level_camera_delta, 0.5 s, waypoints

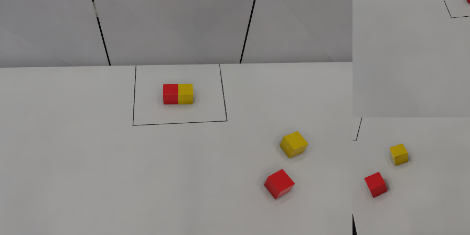R 311 374 103, 1 55 83, 100 -1 0, 100. L -290 378 90, 4 58 81, 100 1 -6, 100. Camera 623, -1 79 62, 100 1 0

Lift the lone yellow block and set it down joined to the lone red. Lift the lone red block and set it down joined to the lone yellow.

R499507521476501504500 L524510532474520502500
